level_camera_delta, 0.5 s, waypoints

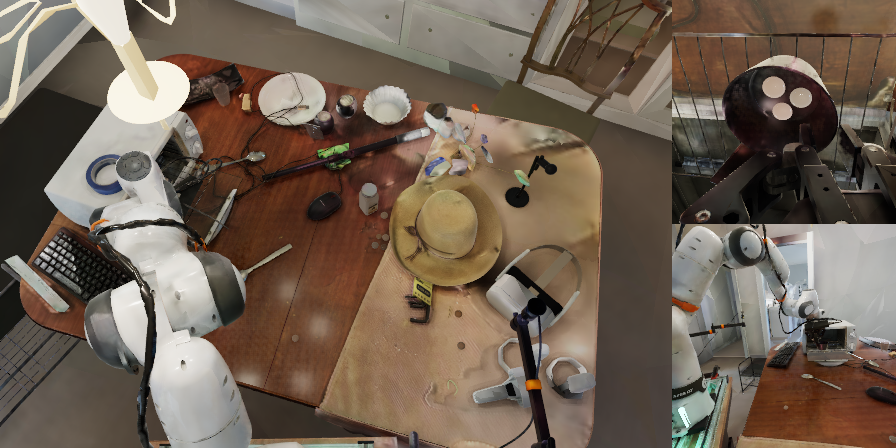R -488 1128 615, -20 95 24, -39 15 -91, 25. Camera 1251, -1 89 45, 100 1 0

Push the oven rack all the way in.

R588490467494493531498
